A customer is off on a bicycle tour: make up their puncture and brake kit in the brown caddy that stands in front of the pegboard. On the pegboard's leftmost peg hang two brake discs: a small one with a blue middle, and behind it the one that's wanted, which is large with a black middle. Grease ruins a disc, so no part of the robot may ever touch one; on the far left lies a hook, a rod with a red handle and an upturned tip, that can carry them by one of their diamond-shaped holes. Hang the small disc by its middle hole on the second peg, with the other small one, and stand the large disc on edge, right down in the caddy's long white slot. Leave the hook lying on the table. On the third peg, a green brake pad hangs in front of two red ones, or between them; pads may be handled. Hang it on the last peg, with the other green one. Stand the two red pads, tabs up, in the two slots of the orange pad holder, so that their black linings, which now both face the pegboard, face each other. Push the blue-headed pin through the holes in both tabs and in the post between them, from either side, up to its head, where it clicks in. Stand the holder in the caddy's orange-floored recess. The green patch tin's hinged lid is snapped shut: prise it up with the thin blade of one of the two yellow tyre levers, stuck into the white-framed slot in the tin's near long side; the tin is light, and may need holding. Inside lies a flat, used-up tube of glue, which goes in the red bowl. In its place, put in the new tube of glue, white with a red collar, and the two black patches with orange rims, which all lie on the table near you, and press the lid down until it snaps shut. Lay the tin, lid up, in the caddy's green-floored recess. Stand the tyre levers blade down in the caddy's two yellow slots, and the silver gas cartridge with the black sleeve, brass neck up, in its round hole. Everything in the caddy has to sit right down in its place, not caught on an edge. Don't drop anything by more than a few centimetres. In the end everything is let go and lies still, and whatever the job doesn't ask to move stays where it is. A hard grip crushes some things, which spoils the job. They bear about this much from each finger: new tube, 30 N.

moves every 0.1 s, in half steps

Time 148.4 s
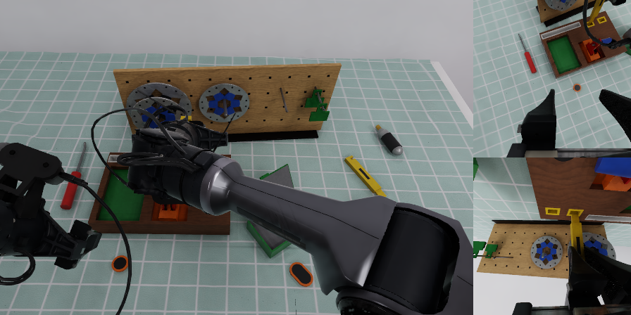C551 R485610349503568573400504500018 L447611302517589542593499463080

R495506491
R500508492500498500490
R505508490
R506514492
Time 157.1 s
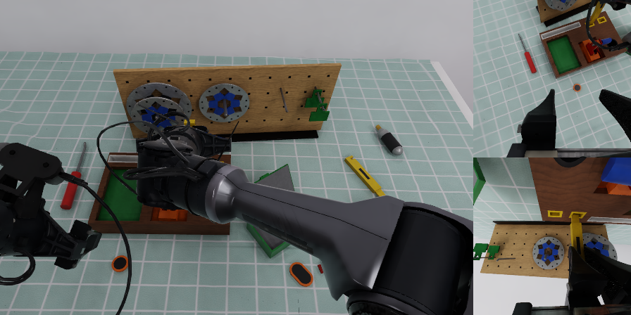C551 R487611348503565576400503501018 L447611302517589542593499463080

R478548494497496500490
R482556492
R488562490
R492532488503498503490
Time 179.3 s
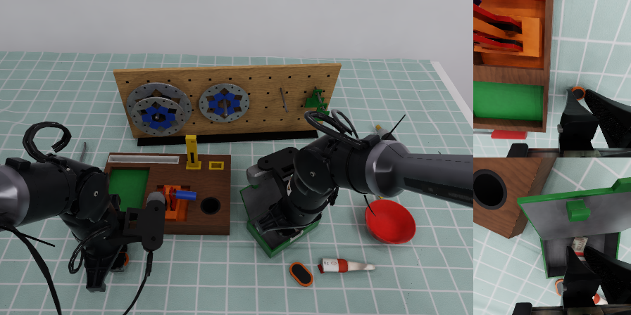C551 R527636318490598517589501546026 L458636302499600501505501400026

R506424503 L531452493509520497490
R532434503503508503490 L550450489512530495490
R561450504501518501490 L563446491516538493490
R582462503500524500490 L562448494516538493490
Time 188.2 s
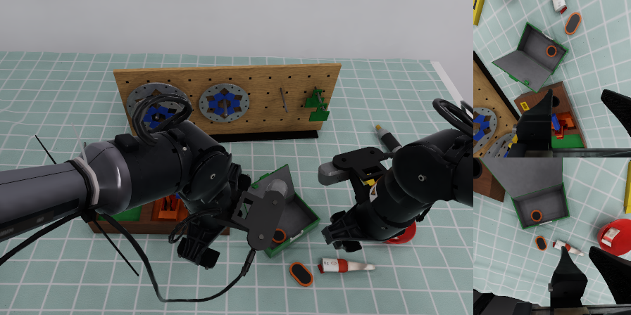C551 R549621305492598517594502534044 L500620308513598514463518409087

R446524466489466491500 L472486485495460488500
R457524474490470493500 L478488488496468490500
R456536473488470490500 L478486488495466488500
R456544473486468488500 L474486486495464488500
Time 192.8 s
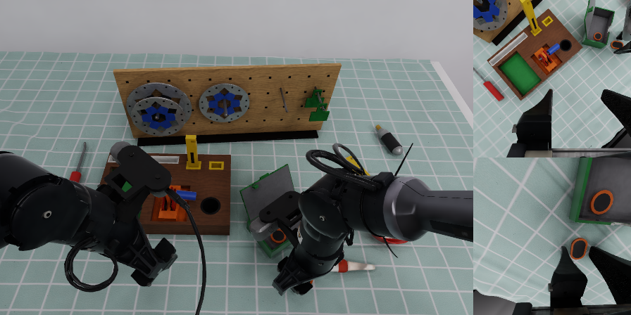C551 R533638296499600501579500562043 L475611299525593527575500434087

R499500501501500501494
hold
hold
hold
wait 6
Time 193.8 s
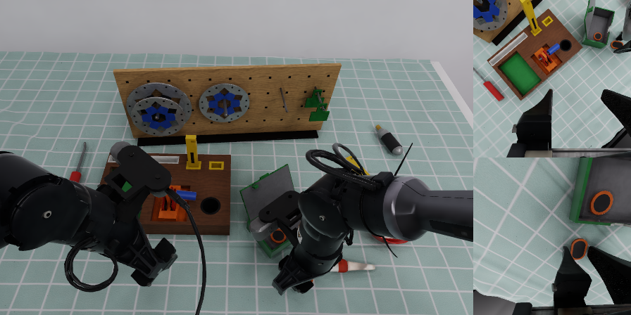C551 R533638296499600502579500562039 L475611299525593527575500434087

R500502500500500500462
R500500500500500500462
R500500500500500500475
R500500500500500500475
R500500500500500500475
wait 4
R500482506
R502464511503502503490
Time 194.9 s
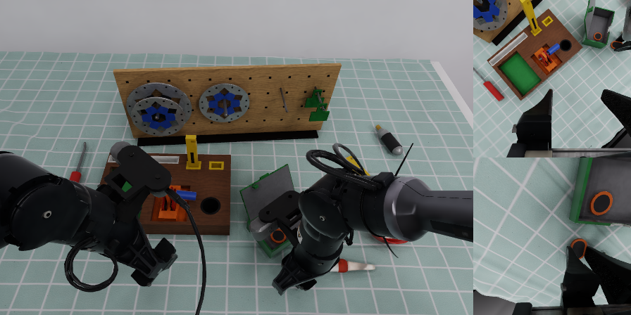C551 R533637296498600502578500562026 L475611299525593527575500434087

R502450520505502506490
R499444528507504507490
R497440552511506509490
R496438572514510512490
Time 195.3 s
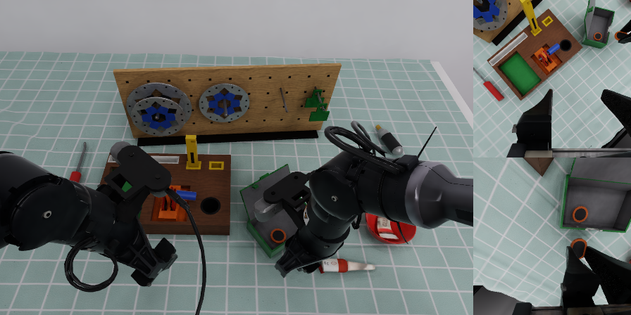C551 R533630302494600507579500561026 L475611299525593527575500434087

R496454578511510509490
R498472568507508504490
R498488554503506503490
R500498541
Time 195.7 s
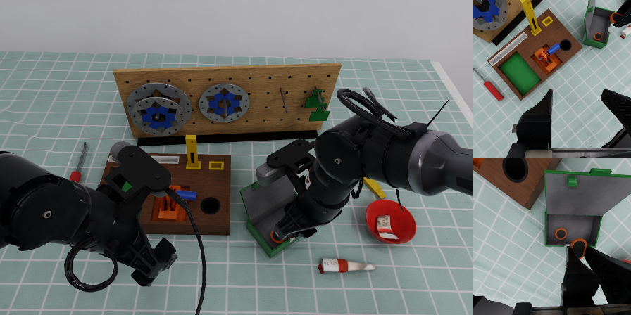C551 R532626313491599513582499558026 L475611299525593527575500434087

R500500530
R499504523497504500490
R499506517
R498508515
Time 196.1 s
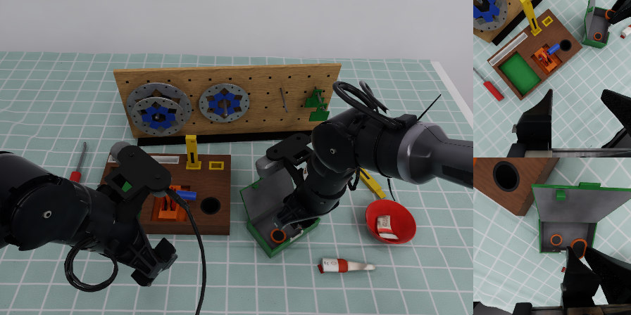C551 R532627317492599513582499557026 L475611299525593527575500434087

R499508517496504498490
R499508517
R499508517
R501504510
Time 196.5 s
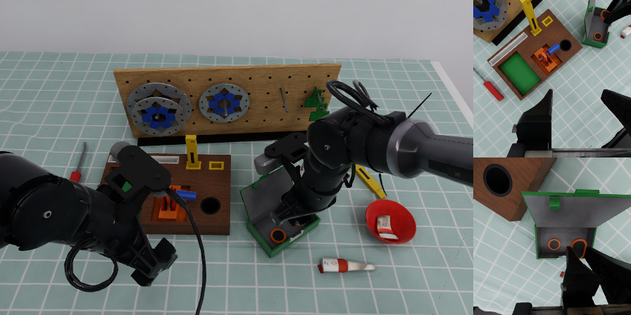C551 R532629320493599513583499556026 L475611299525593527575500434087

R501500507
R498498504
R498496504
R500496503
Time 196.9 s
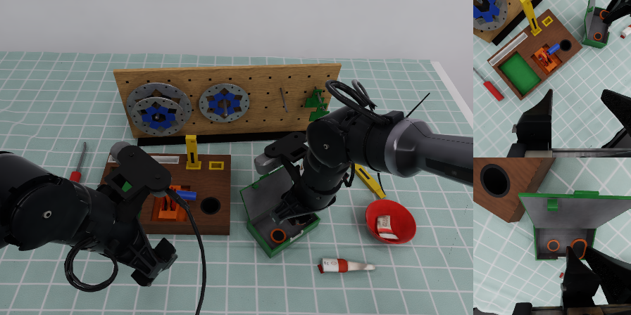C551 R532629320493599512583499556026 L475611299525593527575500434087

R500496503
hold
hold
hold
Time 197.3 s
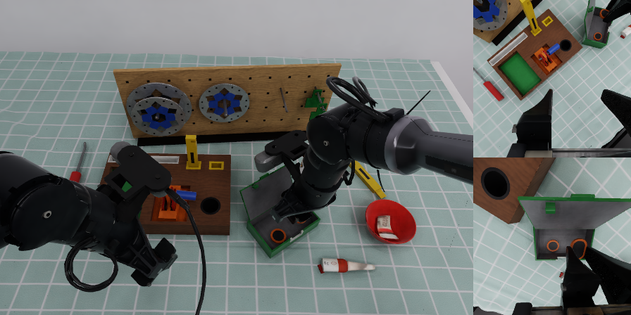C551 R532629320493599512583499556026 L475611299525593527575500434087

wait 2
R500512497
R500524497
R500532497
R499534496
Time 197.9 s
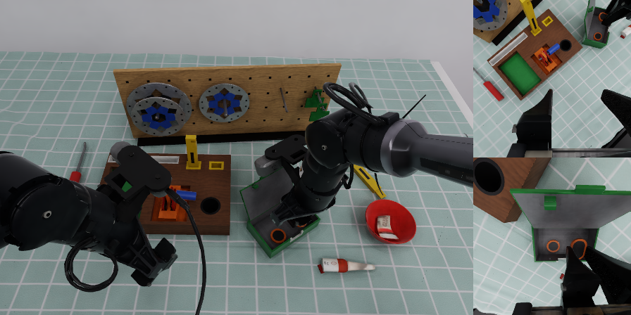C551 R533632320493599510583500556026 L475611299525593527575500434087

R497530497
R496520498
R496518498
R494518497
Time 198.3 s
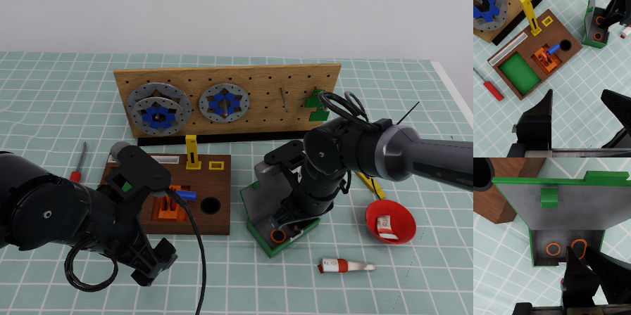C551 R533635320493599511583500556026 L475611299525593527575500434087

R493520496
R496512498
R496502501
R499500501
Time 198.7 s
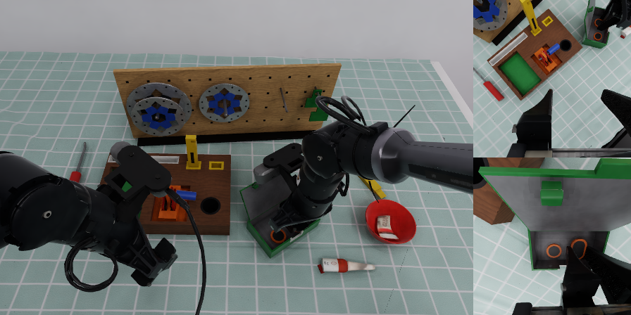C551 R533636320493599511583500556026 L475611299525593527575500434087

hold
R499500501499500501514
R499500501499500501508
R499500501500500500505
hold
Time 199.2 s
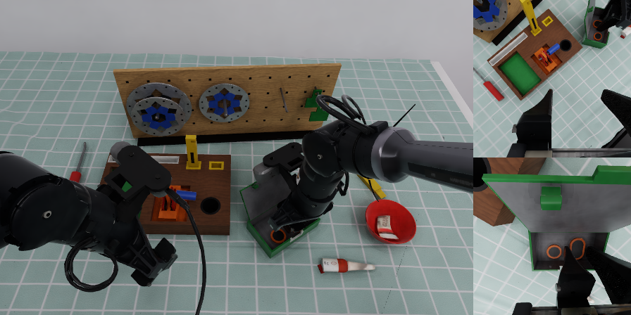C551 R532636320493599510583500556034 L475611299525593527575500434087

hold
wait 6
R500478503501500501500
R503456503504500502500
R507444502504498499500
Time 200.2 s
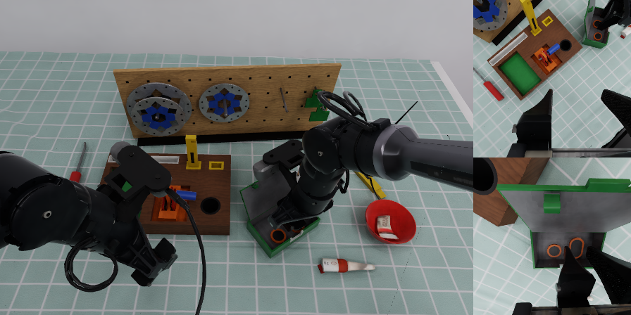C551 R532633320492599511583500556034 L475611299525593527575500434087

R513436499504496499500
R515458489502488496500
R516480479497480494500
R522494471497466494507
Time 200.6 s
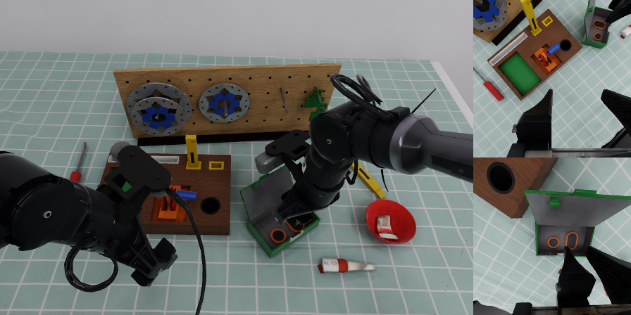C551 R533627319493599511580499561035 L475611299525593527575500434087

R528500466499458493507
R534500463499454493500
R534498466500452494500
R534496466500452494500
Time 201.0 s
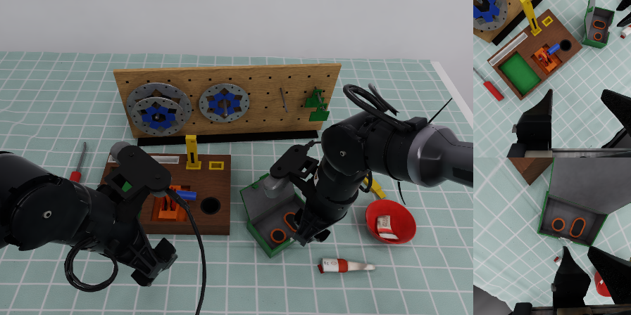C551 R538628312494600506562499578040 L475611299525593527575500434087

R532496467502452496500
R531498469502452496500
R532502470503452497500
R532506470502454496500
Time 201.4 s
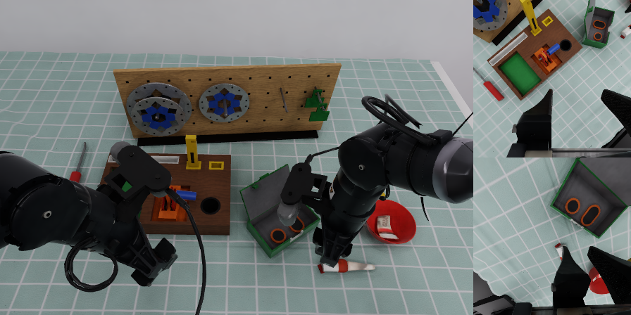C551 R543628306495600503539499592040 L475611299525593527575500434087

R529506473502456496500
R520504481501468499500
R517506486501472499500
R517506489500474497500
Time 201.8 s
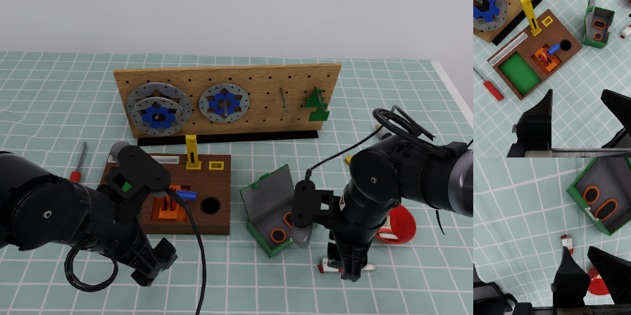C551 R546629303496600501522500598040 L475611299525593527575500434087

R516508488500476497500
R515506489500478497500
R515508489500478497500
R516508491500478497500
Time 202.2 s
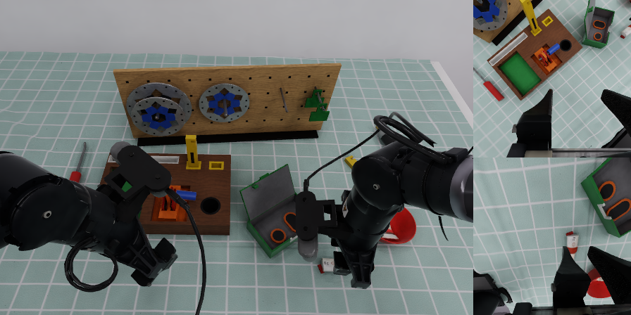C551 R548630300497600499510501599040 L475611299525593527575500434087

R514510492500478497500
R512506495501486499500
R510502499503492500500
R507500502
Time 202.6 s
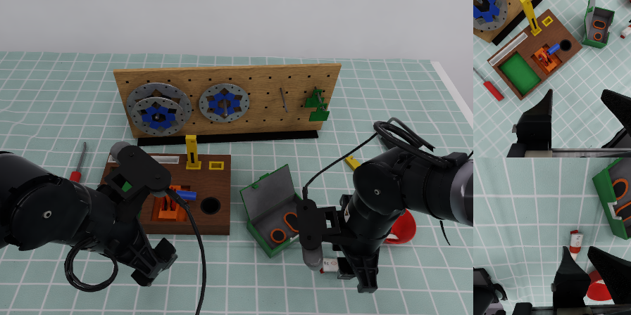C551 R549631299498600498504502600040 L475611299525593527575500434087

R507498502
R506498500
R506498500
R504500502
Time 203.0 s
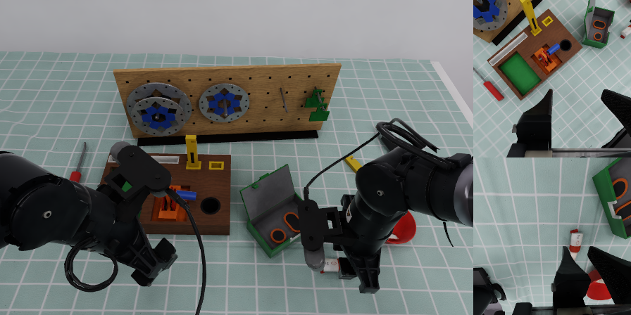C551 R549631299498600499503501600040 L475611299525593527575500434087

hold
hold
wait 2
R501510499499500499500
R504522499
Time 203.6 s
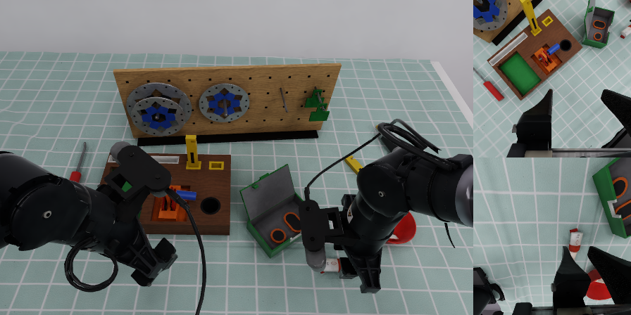C551 R550631300498600500503500600040 L475611299525593527575500434087

R504528499
R504532499
R501528499
R500526497
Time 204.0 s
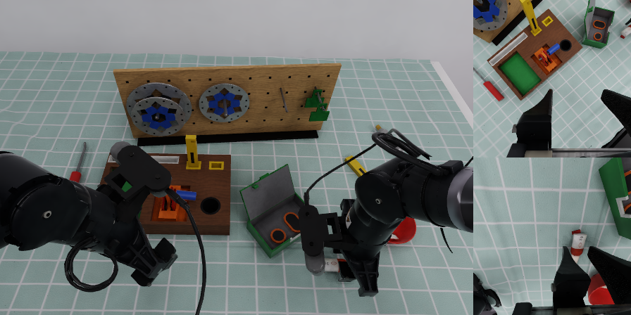C551 R550635300498600500503500600040 L475611299525593527575500434087

R497524497496500498500
R496522496
R499512499497498500500
R499502501501498501500
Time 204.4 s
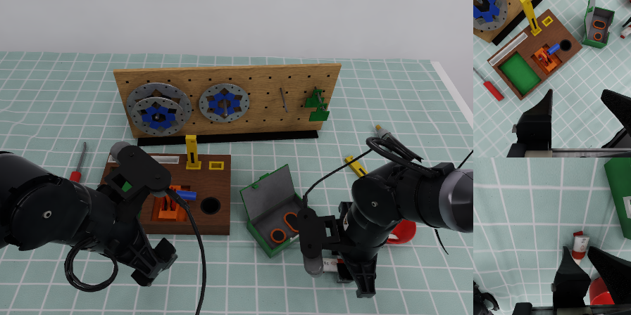C551 R550637300498600499502501600040 L475611299525593527575500434087

R499500501500500500495
R499502499500500500495
hold
hold
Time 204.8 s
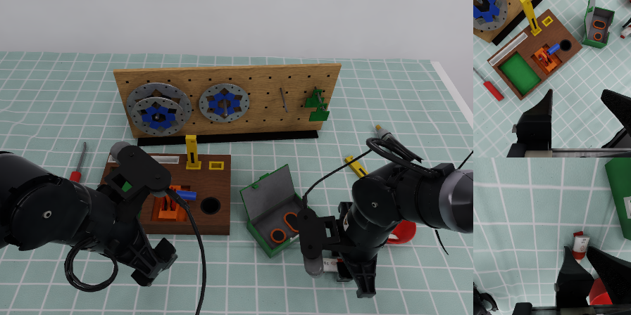C551 R550637300498600500501500600036 L475611299525593527575500434087

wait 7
R500500500500500500495
R500500500500500500495
R500500500500500500490
R500500500500500500490
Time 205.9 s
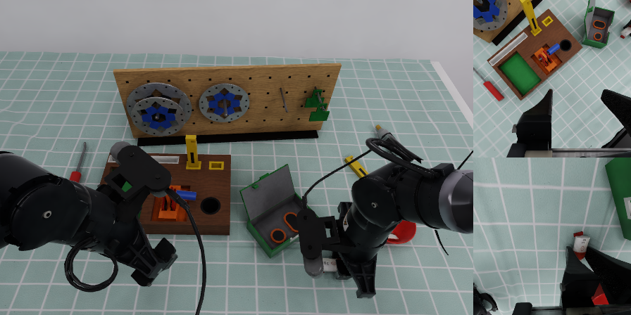C551 R550637300498600500501500600025 L475611299525593527575500434087

R500500500500500500492
hold
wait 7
R493482501500500503500
R486464502
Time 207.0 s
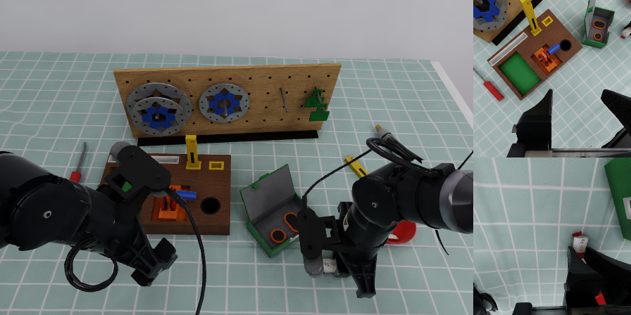C551 R550636300497600500501500600021 L475611299525593527575500434087

R481454509504490504500
R478450515507480504500
R465448524510468505500
R451448532513460505500
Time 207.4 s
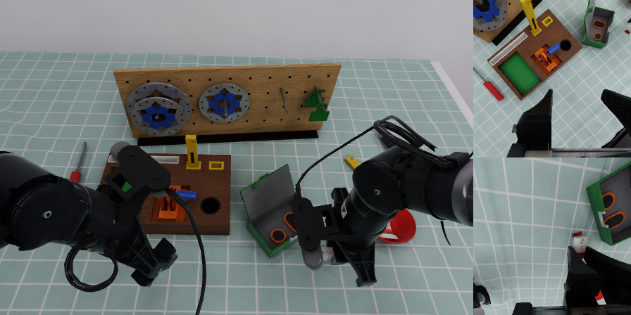C551 R546630303494600504490495599021 L475611299525593527575500434087

R436458540511456503500
R432468544510456502500
R454484532504468499500
R461500525499472496500
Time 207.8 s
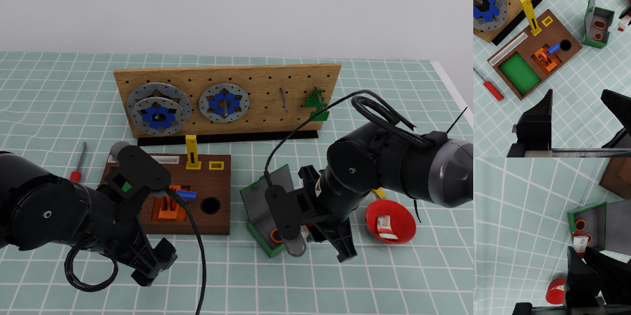C551 R536625310490599509469489595021 L475611299525593527575500434087

R465510524497476494500
R464512526497476494500
R468510522499478496500
R481506512499484496500
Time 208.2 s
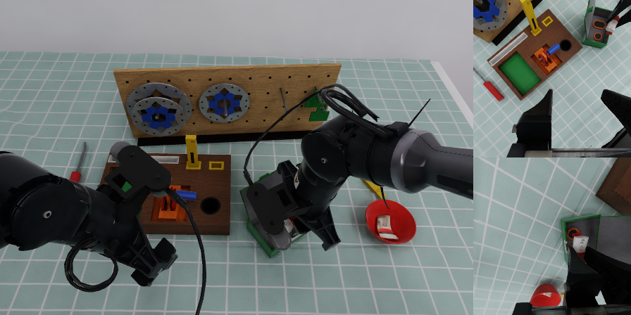C551 R530627314491599507458490590021 L475611299525593527575500434087

R485504511499488496500
R487506509497490497500
R485506511497490497500
R487506509497488497500
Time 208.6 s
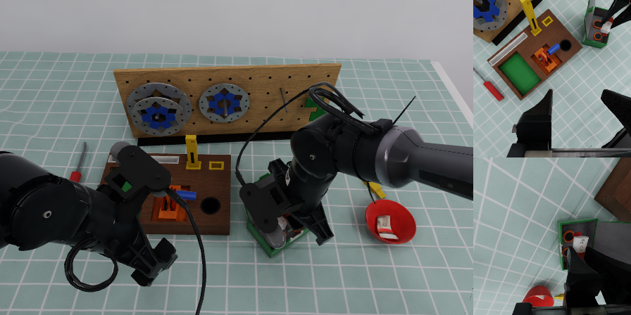C551 R528628316492599507453490588021 L475611299525593527575500434087

R486506508497490497500
R486506508499490499500
R488506505499492499500
R493502504499494499500
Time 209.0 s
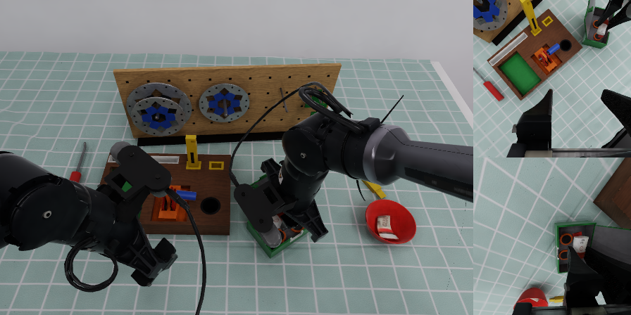C551 R526629317492599506450490586021 L475611299525593527575500434087

R497500503
hold
hold
hold
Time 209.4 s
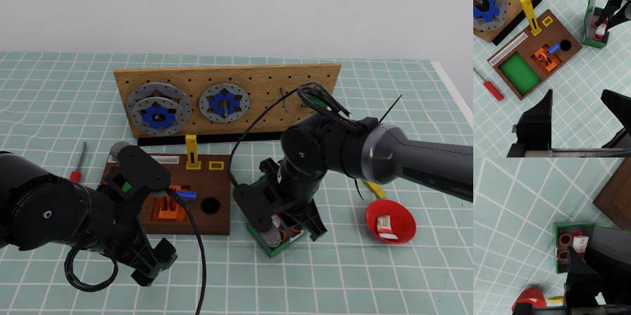C551 R526629318492599506449490585021 L475611299525593527575500434087

hold
hold
hold
hold
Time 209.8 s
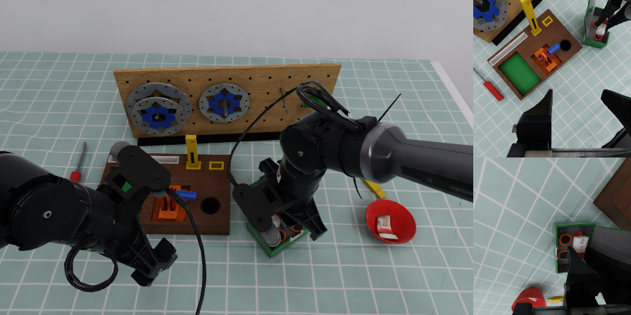C551 R526629317493600506448491585021 L475611299525593527575500434087

R500510500
R501522499
R501528499
R501530499
R500526500
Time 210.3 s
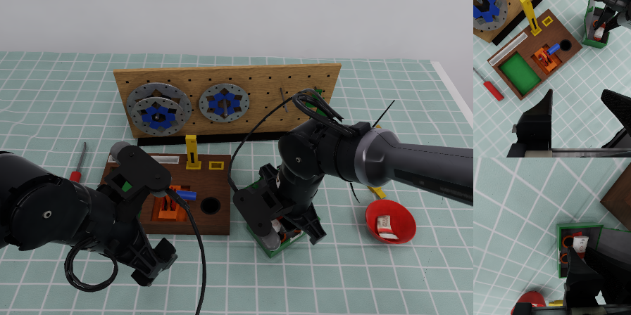C551 R526632317493600505448493585021 L475611299525593527575500434087

R500524500
R499522499
R499520499
R499510501
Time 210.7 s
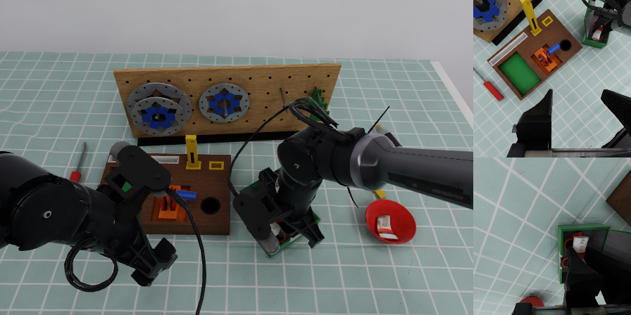C551 R526635317493600505448493585021 L475611299525593527575500434087

R497502503
hold
hold
R497500503501500501509
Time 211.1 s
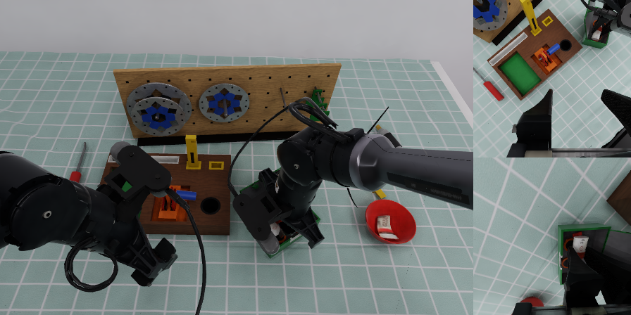C551 R526635317493600505448493585023 L475611299525593527575500434087

R497500503501500501510
R499500501500500500506
hold
hold
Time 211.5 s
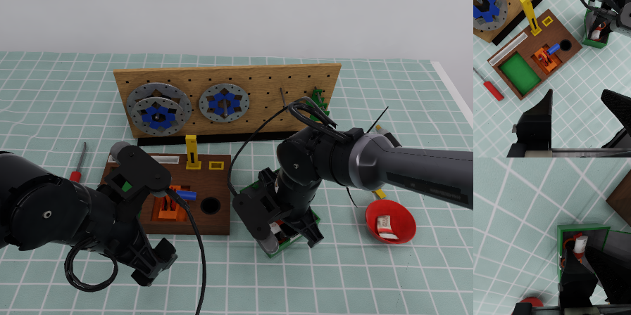C551 R526635317493600505448492585030 L475611299525593527575500434087

hold
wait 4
R497476500501500501500
R497454500503500503500
R500438497504500504500
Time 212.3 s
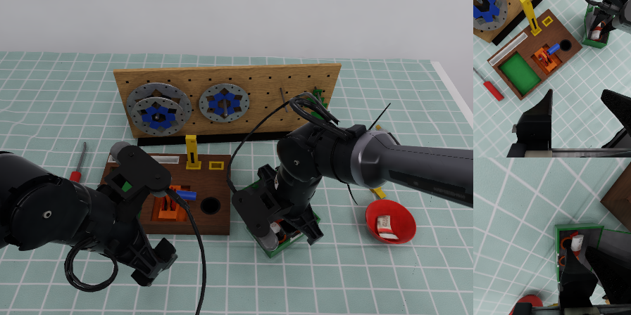C551 R526632318492600506448491585030 L475611299525593527575500434087

R504430493504498504500
R501410501514498509500
R497392511522496515500
R480394540528496518476
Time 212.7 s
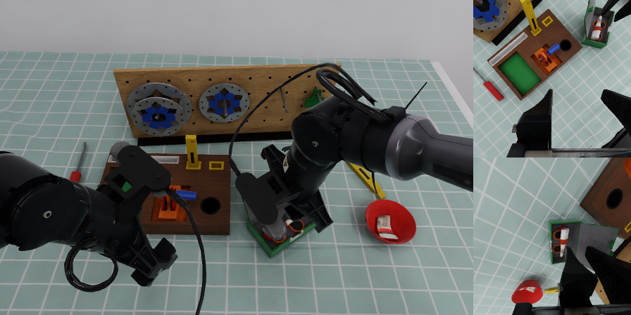C551 R525619319486598514447481583024 L475611299525593527575500434087

R466406567529498519476
R463446581522498515488
R465480582517500509500
R469506572510500505500
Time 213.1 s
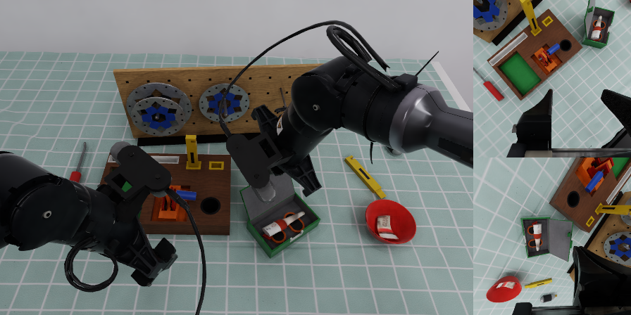C551 R518610331479595524448468579001 L475611299525593527575500434087

R475534559506500503505
R480550546504500502505
R489552529503500500505
R495548518501500501505
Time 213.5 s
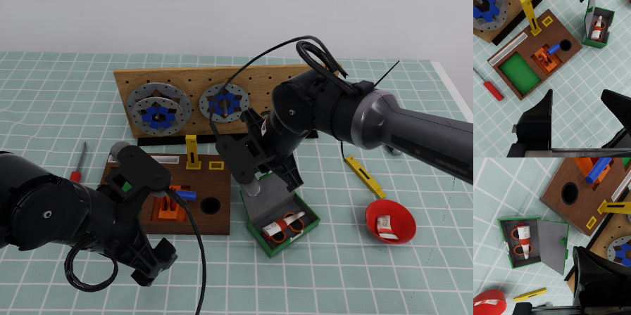C551 R515619337479595525447468579001 L475611299525593527575500434087

R506524503503500503505
R513506491503502503505
R522494480501502501505
R525480474504502502505
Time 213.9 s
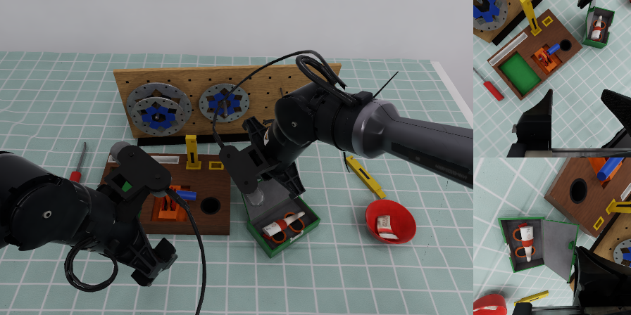C551 R517621335479594525447467578002 L475611299525593527575500434087

R528476468
R530478464
R534488457
R536498453
